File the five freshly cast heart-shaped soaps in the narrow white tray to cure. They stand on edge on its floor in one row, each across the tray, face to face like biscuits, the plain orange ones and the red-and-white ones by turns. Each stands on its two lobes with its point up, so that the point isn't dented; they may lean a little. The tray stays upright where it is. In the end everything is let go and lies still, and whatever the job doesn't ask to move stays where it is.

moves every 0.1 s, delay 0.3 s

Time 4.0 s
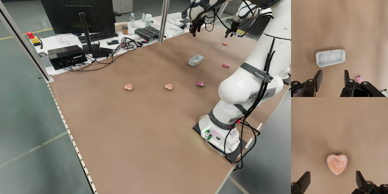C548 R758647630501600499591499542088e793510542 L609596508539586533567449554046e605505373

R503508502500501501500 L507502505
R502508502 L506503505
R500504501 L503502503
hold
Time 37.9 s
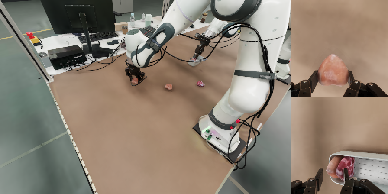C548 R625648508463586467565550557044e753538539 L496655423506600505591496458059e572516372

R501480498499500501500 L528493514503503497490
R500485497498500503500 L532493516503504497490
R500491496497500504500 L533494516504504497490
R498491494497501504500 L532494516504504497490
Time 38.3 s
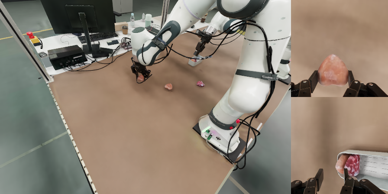C548 R624640508462586467565550557044e755535538 L507653429511599509588494454059e576513370

R497491492497500504500 L530494515504504497490
R497492491497500504500 L530494515503503497490
R497493492496500504500 L532494516504503497490
R496494492497500504500 L532494516504504498490
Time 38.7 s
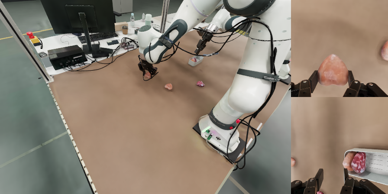C548 R623635506458583464563556555044e757533539 L519651436516598513585493448059e580510369

R495494490497500504500 L531495516504504498490
R495495489497501503500 L531495515504503498490
R495495490497501504500 L531495516504503497490
R495495491497500504500 L531495515504503498490
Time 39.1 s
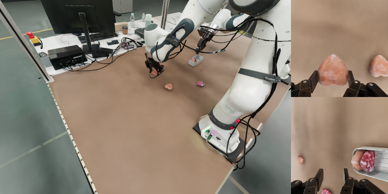C548 R621632502454579460560561552044e757534541 L532648443521596516582492443059e584508368

R496496491497500504500 L531495516504503498490
R496497493497500503500 L531496515504503498490
R496498493497500503500 L530496515503503498490
R496498493497500503500 L530496516503503498490
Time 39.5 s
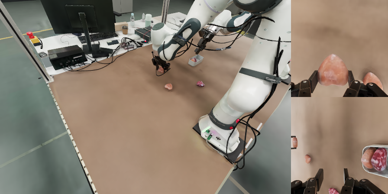C548 R618630498449575457557566549044e757536542 L545647450525595520578493438059e587507368

R496498494497501504500 L531495516504503498490
R497498495498501504500 L531495516504503498490
R498499494498500504500 L531496515504503498490
R498500494497500503500 L531496516504503498490
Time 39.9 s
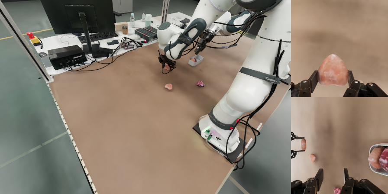C548 R616629495446571454554571546044e756538544 L558645456529593523575493434059e591506369

R497500495497500503500 L530497516504502498490
R497500496498500503500 L530496516504502499490
R496498494498500503500 L530496516504503499490
R496499494497500503500 L530496515503503499490
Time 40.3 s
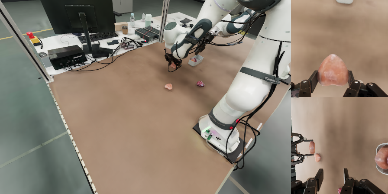C548 R615629493443567452551575543044e755541546 L571644463533590527572494431059e593506370

R496500495497500504500 L530497515503502498490
R496501496497500504500 L529497516504502498490
R497500495498500503500 L524498514504502499490
R496500494498500503500 L519498512503502499490
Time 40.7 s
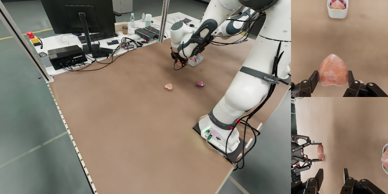C548 R613628491440563450548578540044e754545547 L584642470536588529569496427059e596506371

R496501495498500503500 L515498509503502499490
R496502496 L513499508503502498490
R499501498 L508500504
R499499498499500501500 L506499504
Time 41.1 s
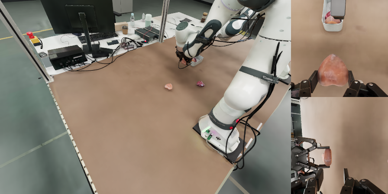C548 R612629489438558448545581537044e754549549 L593641475539586532566498425059e597506372

R499500497 L506499505501500500490
R498502498 L508499505
R498501498500500502500 L507500504501501500490
R498500497 L506499504
